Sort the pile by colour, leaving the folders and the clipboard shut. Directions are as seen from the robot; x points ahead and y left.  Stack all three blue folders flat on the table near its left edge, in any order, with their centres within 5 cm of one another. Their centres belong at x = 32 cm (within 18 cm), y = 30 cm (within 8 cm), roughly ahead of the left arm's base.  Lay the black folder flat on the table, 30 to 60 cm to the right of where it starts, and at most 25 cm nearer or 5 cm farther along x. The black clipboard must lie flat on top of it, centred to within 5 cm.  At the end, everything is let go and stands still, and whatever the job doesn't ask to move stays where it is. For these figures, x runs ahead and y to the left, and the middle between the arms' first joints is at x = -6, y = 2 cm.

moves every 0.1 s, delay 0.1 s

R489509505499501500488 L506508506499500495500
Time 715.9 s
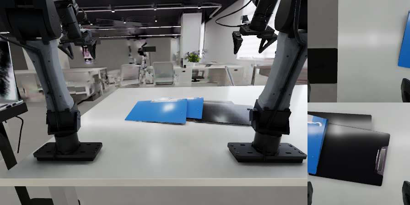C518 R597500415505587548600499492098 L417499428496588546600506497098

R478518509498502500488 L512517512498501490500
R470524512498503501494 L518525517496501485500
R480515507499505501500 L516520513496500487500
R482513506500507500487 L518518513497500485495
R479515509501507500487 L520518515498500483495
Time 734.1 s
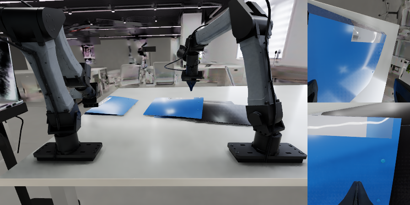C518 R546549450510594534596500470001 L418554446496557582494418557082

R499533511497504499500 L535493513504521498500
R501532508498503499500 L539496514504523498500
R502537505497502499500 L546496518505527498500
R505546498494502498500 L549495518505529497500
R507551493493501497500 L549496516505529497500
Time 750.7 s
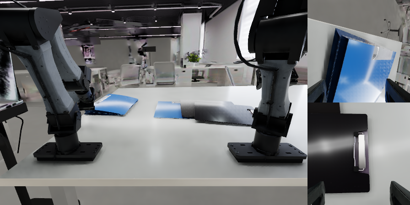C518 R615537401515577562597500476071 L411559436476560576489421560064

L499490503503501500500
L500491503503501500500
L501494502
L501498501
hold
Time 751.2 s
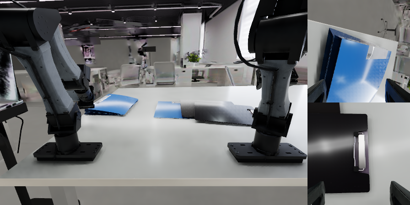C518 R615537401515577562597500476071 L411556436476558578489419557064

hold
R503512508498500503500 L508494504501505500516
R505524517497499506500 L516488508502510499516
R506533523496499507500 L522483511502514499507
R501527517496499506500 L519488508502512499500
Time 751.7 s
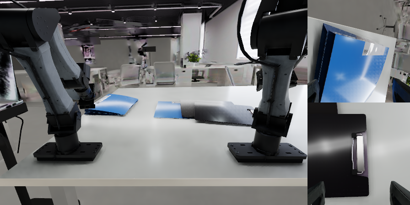C518 R618543405512580559597504475071 L413553438481557580491418556079

R499525517497499506500 L522490508502513499515
R502523522498499505500 L526492509501515498515
R502533525496498508500 L530488512502517498507
R499525518496499506500 L524492509501514499500
R500524519497499506500 L525498508500515499500
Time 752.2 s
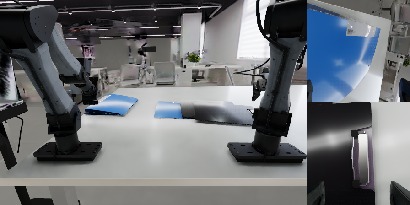C518 R619556412504585553596512474071 L420547443495553585498415553094

R502523524498498506500 L528502508499516498500
R503531528497498508500 L532502510500518498500
R502517525499498505500 L526502508500515498500
R504511527502498503500 L531503511501518498500
R506513529504498502500 L539504514501522498500
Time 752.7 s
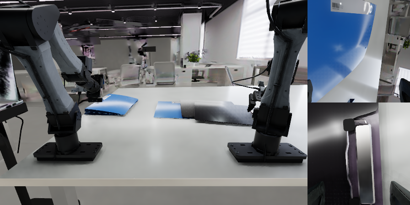C518 R619569416496589546594518472071 L428545447511551585504414551094

R504518524504497502500 L546505517501526497500
R499519517503497502500 L549505516502528497500
R497508513504497500479 L550505516503528496500
R495507507501497501479 L551505514502529496500
R495508501498498501469 L551506513502529496500
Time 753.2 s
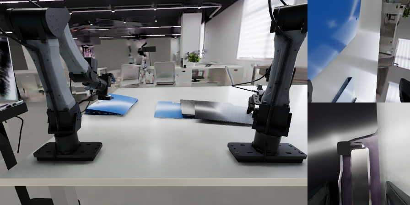C518 R621574423494586551594521474056 L441545456536546581514411544094

R496509499497498500478 L551505513503530496500
R494509499497498500476 L551505512503530496500
R495508499497498500476 L551506511502530497500
R495502499497498500476 L551505510503529496500
R495497499497498500490 L551505509503529496500
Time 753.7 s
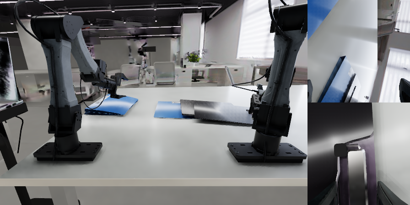C518 R622574423495585552594521474043 L460544466566539564524408531094

R491492506497497500490 L550508508502529496500
R489488514498496499490 L549508508503530496500
R484487528500494498490 L548510507503530496500
R480488539502493498490 L548512506503530496500
R479489545503493499490 L546519505503529496500
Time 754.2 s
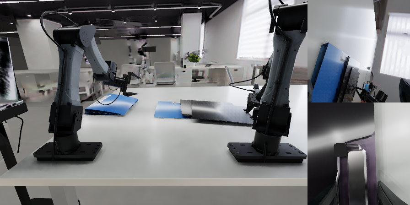C518 R616573426492588547595521478043 L477544475586532540527406518094

R480489545503494499490 L545525504503528496500
R487490535503496499490 L533524499502522497500
R489492531503497499490 L531528498502521497500
R491494529503497500490 L529528499502520496500
R490494529503497499490 L529530500503519496500
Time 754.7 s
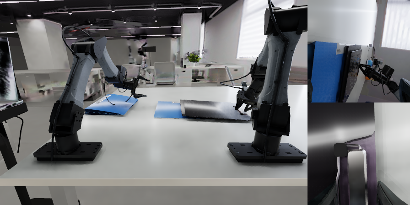C518 R610572436489588546596521483043 L490550481594528517527404506094

R492495523502497499490 L522527494501515497500
R494500517502498499490 L516526492500511498500
R497504514 L512524493500508499500
R497508512 L511527494499506499500
R497509510 L510527492498505499500
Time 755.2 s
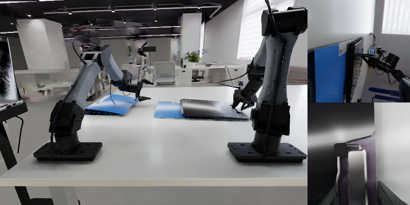C518 R609572440489587548597521484043 L495555482596526508526403501094

R496509507 L509527492497505499500
R495509505 L508524492497504499500
R495508505 L507524492498504500500
R495509505 L507524492497503500500
R495508505 L507526492497503500500
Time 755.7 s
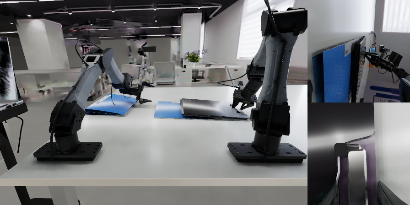C518 R609572441489587549597521485043 L495559482596525507525403500094

R495508505 L506526492497503500500
R495508505 L507523491496503500500
R495508505 L507520491496503500500
R495508505 L507518491497503500500
R495508505 L507517491497503499500
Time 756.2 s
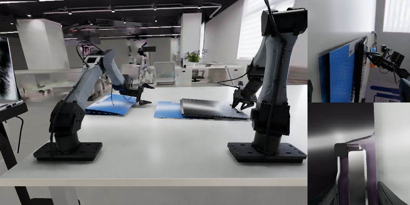C518 R609572441489587549597521485043 L495561482596526507526403500094

R495508505 L507518491497503499500
R495508505 L506519490495503500500
R495508505 L505518490494503500500
R495508505 L503512493496502500500
R495508505 L501507496
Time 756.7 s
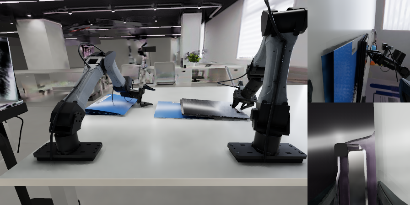C518 R609572441489587549597521485043 L497564480597525504525403500094

R495508505 L501507497
R495508505 L500507498
R495508505 L500507498
R495508505 L500507499
R495508505 L508507498
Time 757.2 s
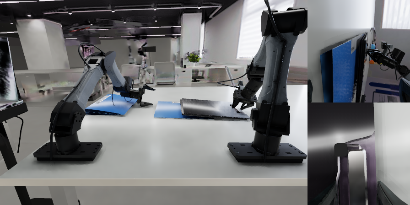C518 R609572441489587549597521485043 L497563480597524503524403500094

R495508505 L516507497
R495508505 L522508497
R495508505 L523508498497498502500
R495508505 L521509501497497503500
R495508505 L518509504497496503500
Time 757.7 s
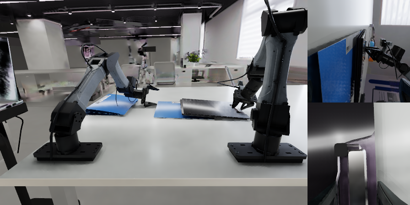C518 R609572441489587549597521485043 L504563478597523500523403498094

R495508505 L518508505498495503500
R495508505 L518508505498495503500
R495508505 L512508506498495503500
R495508505 L506508507498495503500
R495508505 L500503507502495501500
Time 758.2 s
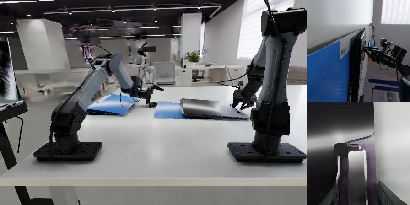C518 R609572441489587549597521485043 L511563477597523499523403499094

R495508505 L498497505505496499500
R495508505 L497492503508497498500
R495508505 L496488501509498497500
R495508505 L495490502507497498483
R495508504 L495492503504497500483
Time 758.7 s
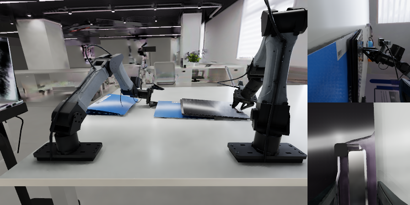C518 R609572441489587549597521485043 L511563476598519501519402492085

R495508504 L495489506504497500472
R495508504 L496485508505497500480
R495508504 L496485509505497499472
R495508504 L495484509505498499480
R495508504 L495484509505498499472
